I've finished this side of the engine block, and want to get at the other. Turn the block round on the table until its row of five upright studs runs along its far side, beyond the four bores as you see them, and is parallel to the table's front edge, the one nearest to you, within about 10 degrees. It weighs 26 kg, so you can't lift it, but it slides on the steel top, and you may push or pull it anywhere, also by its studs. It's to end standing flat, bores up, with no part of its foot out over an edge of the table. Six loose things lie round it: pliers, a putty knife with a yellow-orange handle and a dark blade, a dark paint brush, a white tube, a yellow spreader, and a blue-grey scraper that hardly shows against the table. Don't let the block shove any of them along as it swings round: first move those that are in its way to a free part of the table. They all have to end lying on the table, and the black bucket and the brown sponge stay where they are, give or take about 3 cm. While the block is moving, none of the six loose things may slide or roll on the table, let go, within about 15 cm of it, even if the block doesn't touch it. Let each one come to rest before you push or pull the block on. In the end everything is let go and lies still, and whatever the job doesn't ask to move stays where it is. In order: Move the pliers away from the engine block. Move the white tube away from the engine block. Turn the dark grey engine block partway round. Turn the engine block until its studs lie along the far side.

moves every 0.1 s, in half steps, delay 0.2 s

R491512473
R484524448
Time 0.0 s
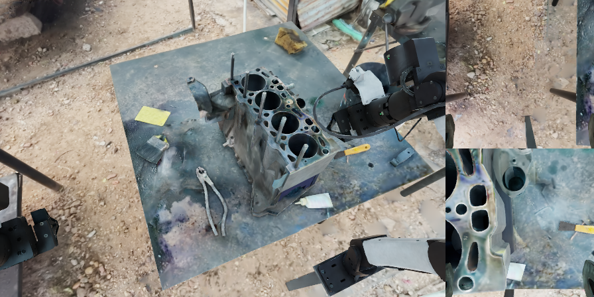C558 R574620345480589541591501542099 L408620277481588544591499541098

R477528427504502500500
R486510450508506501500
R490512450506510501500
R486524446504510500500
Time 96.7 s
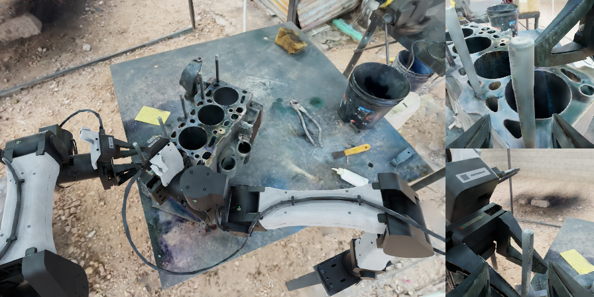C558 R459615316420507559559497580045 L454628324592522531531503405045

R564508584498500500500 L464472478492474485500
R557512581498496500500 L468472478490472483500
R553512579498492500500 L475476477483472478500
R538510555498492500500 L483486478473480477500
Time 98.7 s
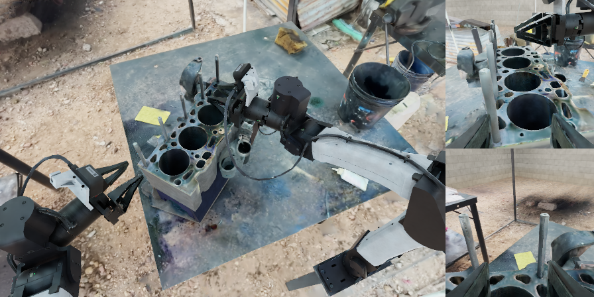C558 R496615366412506547547497588045 L453617310562506578579500438045

R529516562496492500500 L487500523498458498500
R530518570496490500500 L497504528498456498500
R538522583496492500500 L503502527498454498500
R523530589494490499500 L509504539496446498500
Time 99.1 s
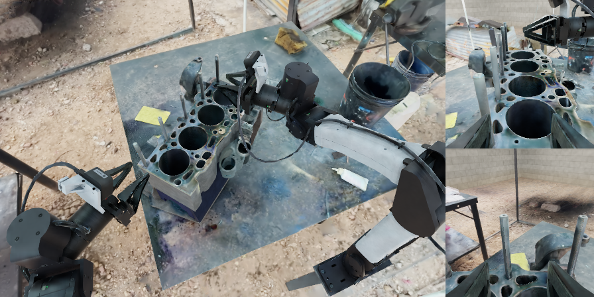C558 R501614376410505543543497590045 L458615310552504585585500448045

R505534589494490497500 L518508555494438497500
R497534572492492497500 L504512553494444499500
R502530547494496497500 L494510562496438500500
R509520527 L500500568498434500500
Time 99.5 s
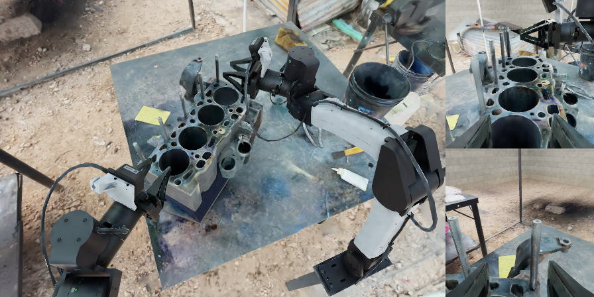C558 R502616389408506538538497592045 L469616313540505591592499460045

R511516522 L501490561500442500500
R513518524494504499500 L492486566502440500500
R515520526494506499500 L495484572504440500500
R515520528494506499500 L503488571504446500500
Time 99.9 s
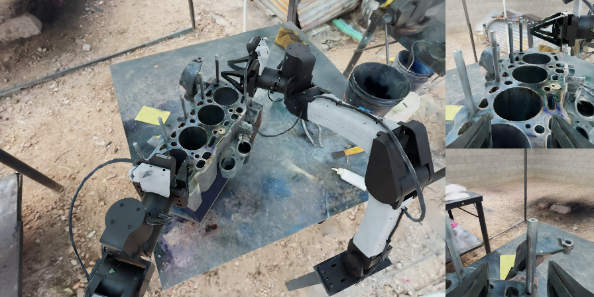C558 R501616389407506536536496593045 L475617321521507597598499479045

R511520524494506499500 L499494574502448500500
R506514515494504499500 L498492578502448500500
R503506506 L504492583502450500500
R501500504 L497496560502458500500
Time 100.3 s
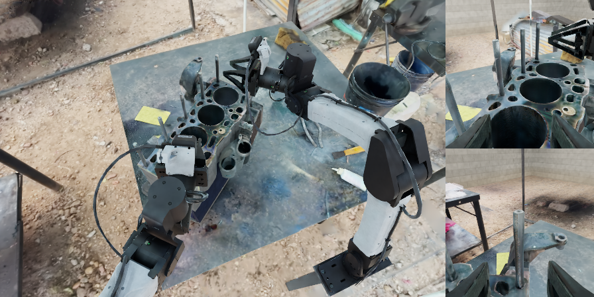C558 R503619391407507537537498593045 L481617333503507600600500497045

R501500504 L495498560502460500500
L500496568504458500500
L510500580502458500500
L503510559500464502500
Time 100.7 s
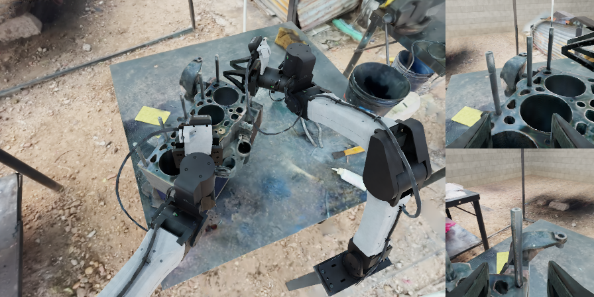C558 R503618391407507537537498593045 L485615344489505599599500511045

L497512558498464502500
L494508562500464500500
L498510566500464500500
L494520546498470502500
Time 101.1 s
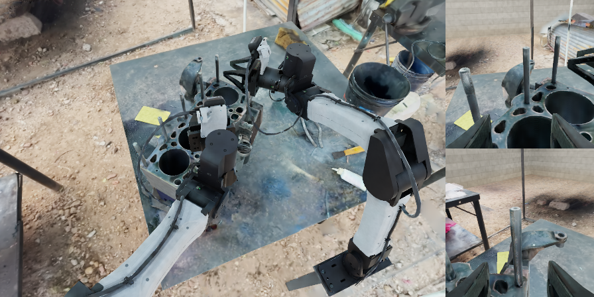C558 R503619392407507537537499593045 L488615355476504597597499524045

L487520537498474502500
L484514534500476502500
L484512534500478502500
L482520532498478502500
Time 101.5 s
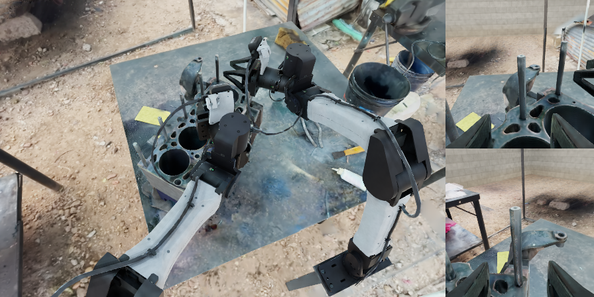C558 R503619392407507537537499593045 L489615362469504595595499531045

L480524528496480503500
L481522526498482502500
L479520524498482502500
L477522525498480502500
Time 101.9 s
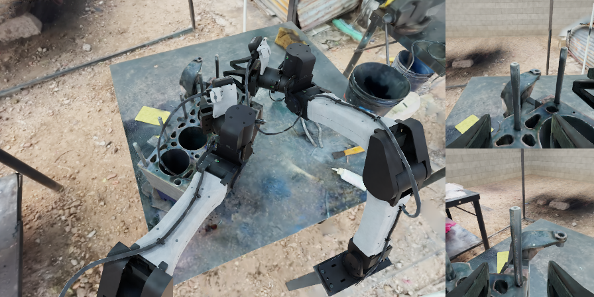C558 R503619392407507537537499593045 L490615365466504594594499534045

L475524525496480503500
L474524519496482503500
L474524515498484502500
L476520511498484502500
